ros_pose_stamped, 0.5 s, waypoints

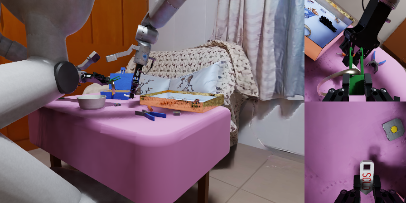R 272 -168 55, -9 25 -96, 88 48 4, 15. L 298 -37 112, -3 -100 -9, -85 -2 53, 18. Camera -518 -566 180, 92 35 -17, 36 -93 -1
right_pose: {position: {x: 0.2723, y: -0.1675, z: 0.0546}, orientation: {x: -0.504, y: -0.853, z: -0.088, w: 0.104}}
right_gripper: {position: 0.0154}
left_pose: {position: {x: 0.2979, y: -0.0365, z: 0.1119}, orientation: {x: 0.640, y: -0.366, z: 0.317, w: 0.597}}
left_gripper: {position: 0.0180}

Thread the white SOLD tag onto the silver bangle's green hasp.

right_pose: {position: {x: 0.2890, y: -0.1860, z: 0.0760}, orientation: {x: -0.520, y: -0.795, z: -0.210, w: 0.231}}
right_gripper: {position: 0.0000}
left_pose: {position: {x: 0.2790, y: -0.0719, z: 0.1040}, orientation: {x: 0.621, y: -0.402, z: 0.278, w: 0.613}}
left_gripper: {position: 0.0000}
